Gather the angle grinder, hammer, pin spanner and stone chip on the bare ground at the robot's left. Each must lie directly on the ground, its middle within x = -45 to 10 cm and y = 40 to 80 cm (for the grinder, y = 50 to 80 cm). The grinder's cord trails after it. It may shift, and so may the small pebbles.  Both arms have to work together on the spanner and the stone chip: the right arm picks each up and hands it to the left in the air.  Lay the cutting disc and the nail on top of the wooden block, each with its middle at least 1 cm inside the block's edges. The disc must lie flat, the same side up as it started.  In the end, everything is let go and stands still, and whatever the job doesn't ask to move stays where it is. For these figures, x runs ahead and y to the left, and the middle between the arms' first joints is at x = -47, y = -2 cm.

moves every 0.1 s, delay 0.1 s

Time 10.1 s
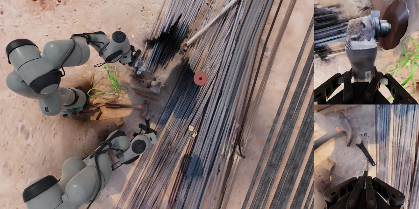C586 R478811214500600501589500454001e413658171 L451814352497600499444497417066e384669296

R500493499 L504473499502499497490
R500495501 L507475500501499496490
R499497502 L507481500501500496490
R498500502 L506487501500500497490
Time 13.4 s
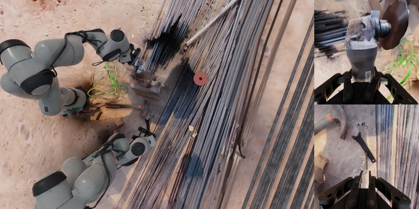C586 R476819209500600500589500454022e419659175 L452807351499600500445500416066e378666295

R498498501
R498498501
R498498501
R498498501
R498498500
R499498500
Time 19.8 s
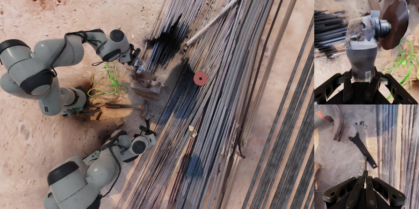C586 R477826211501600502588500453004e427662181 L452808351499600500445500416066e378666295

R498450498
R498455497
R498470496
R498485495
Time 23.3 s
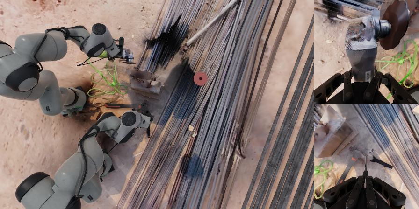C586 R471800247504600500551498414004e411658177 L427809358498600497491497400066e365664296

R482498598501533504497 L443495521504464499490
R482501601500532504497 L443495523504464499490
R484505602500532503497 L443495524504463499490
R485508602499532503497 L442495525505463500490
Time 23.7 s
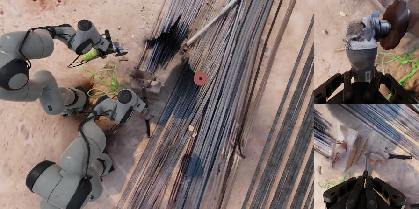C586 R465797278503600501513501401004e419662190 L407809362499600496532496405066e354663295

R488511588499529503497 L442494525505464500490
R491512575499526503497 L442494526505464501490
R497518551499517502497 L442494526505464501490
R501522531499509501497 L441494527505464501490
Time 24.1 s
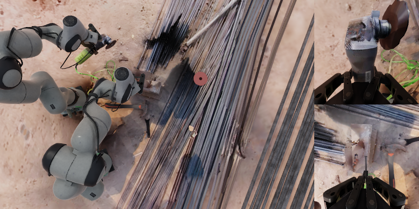C586 R460800303501600501483501401004e426670205 L389809367500600496564497423066e348663293

R503521515499503501497 L440494527504463502490
R502517506 L439494527504463502490
R502511504 L439494528504463502490
R501508505 L438493529504464503490
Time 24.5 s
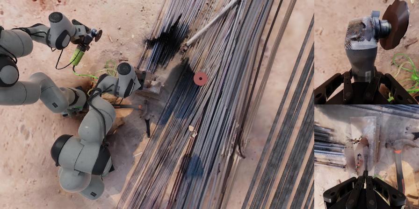C586 R461807308500600499478499403004e430675212 L374809371501600496585497448066e344663291

R500504506 L438493531504464503490
R500501506 L438494533504463504490
R500499506 L444499533504465504490
R500498506 L449506532503467504490
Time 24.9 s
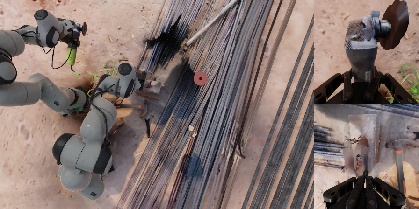C586 R461809307499600498477498403004e430676213 L357809375503600497598496481066e342663290

R500497506502500499519 L460526529502477505490
R500496506502500499519 L467545527502486506490
R499497504501500499519 L474552524501494508490
R499497502501500500507 L476554522500498511490
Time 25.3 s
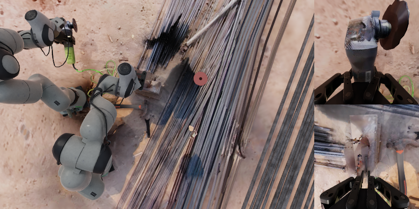C586 R461809308500600499477499403016e430676213 L348811378509600499599491508066e344663293

R500485500 L479546520500500512490
R502472499 L482537522501501511490
R515463487500492500500 L482529521501501509490
R528457472499485500500 L481523520502500507490
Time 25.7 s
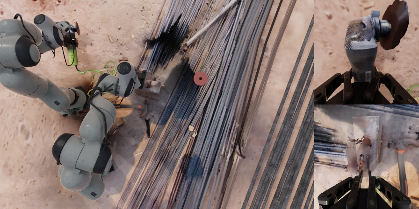C586 R462807310501600500478501403023e430676212 L347825379505600497599495509066e360667310

R547467452499475501505 L480517517502499505490
R560481438499469502505 L480512515503499505490
R565495429499466503508 L481509513502499505490
R564503426499465503500 L482508512502500505490
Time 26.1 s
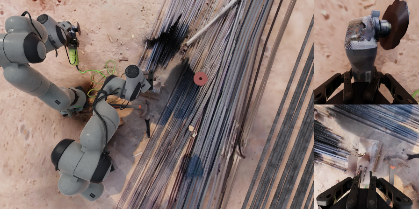C586 R475799304503600500497500400027e431673207 L347828380504600497600497509066e364669314

R560505429500464503507 L483507512502500505523
R558504433501464503500 L483506511502500505523
R558503436502463503507 L484493510502500504523
R559503438502463503500 L488480504500500504519
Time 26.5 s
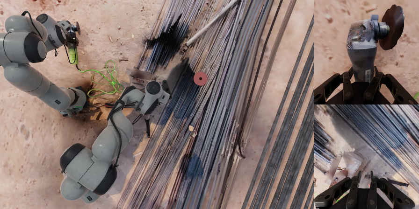C586 R498802282502600498532497405034e438672200 L345827382503600499600497509070e364669315

R560504440502463502506 L494467493498501503500
R562507442502463502500 L502458483496499501500
R564509445502463502506 L516454475496501499500
R568510447502463502500 L527453470496504498500
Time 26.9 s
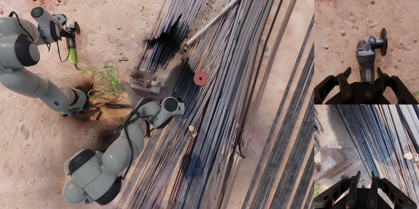C586 R520803260502600498568497427041e445673193 L341816389498600503600502508088e357666307

R571511448502463502507 L551460462496511498500
R573512447501463502500 L569468455496517499500
R571513448501462502507 L584480450497522500494
R568513450500462503500 L590489448497525503494
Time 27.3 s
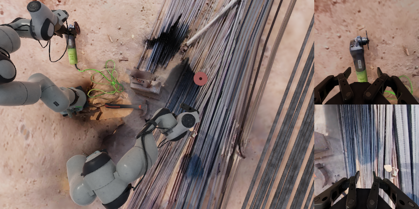C586 R542806242502600500590498456048e454678187 L355800385502600502600498496088e341663290

R555515460500468503500 L590496447497526504491
R544517471501474503500 L587500448497526506500
R527522485501483503500 L583502447497527506494
R515526495501490503500 L581503445497527506500
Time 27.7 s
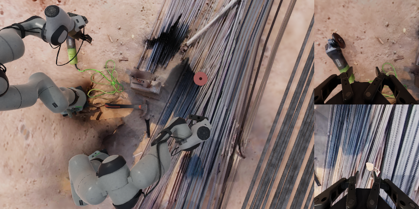C586 R560811227502600499599498484051e464686183 L385793375504600503595497469079e336664283

R505518501501494503500 L577505439497527506494
R501510504501496502500 L574506433496527506500
R501501504502496502500 L568509426496527506494
R500496504502497501500 L563511421496528506500
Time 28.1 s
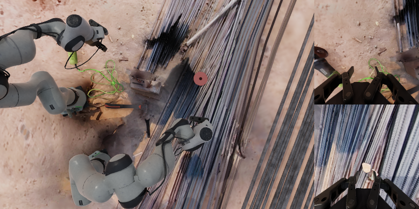C586 R562817226501600498599499488051e469691183 L411791361504600503582499443073e338663284

R499495504502497501500 L555514416497529506494
R498496503502497501500 L548518412497530506500
R498497502502497501500 L538524407497529506494
R498497500 L530529403497529506500
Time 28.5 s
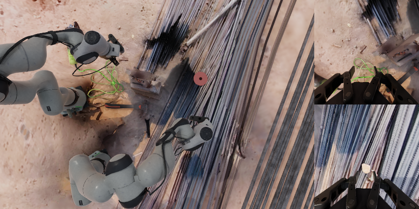C586 R563817227501600499599499489051e469691183 L431789343504600503565499424067e341663285

R498498499 L522534401498528506495
R498498499 L517537401499528506500
R497499499 L514540401499527506494
R497499500 L512542402499527506500
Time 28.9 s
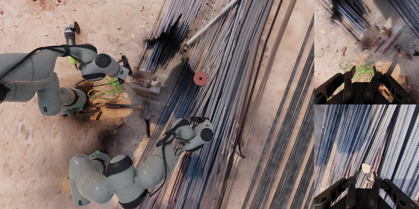C586 R563816227501600500600499491051e469691182 L445791311505600501537499407062e343663285

R497499501 L512545405500527507495
R498499501 L512547407500527507500
R498499500 L509550420501524508500
L508552433501520508500
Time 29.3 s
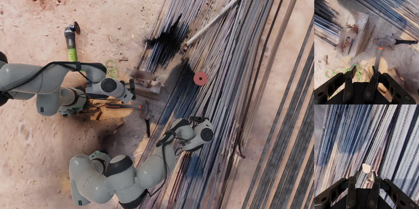C586 R562817227500600500600500491051e469691182 L451796283506600500510499401057e350662284

L503556455501513508500
L499559472501507508500
L493552486500503507500
L489542493500502507500
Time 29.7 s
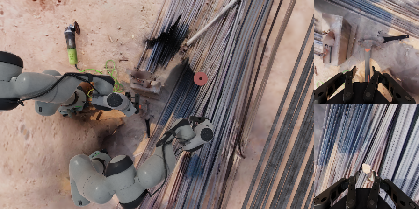C586 R562817227500600500600500491051e469691182 L456804270505600500497500400057e362662281

L487533495500501507500
L486526496500501506500
L486524496500501506500
L484524496501501506500
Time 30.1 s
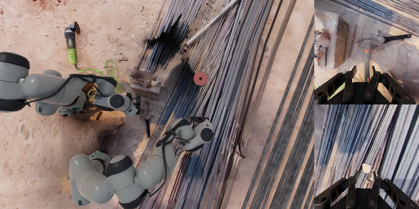C586 R562816227500600500600500491051e469691182 L457807269505600500496500400057e367663280

L485523496501501506500
L487520496501500505500
L492513498500500503500
L497505499
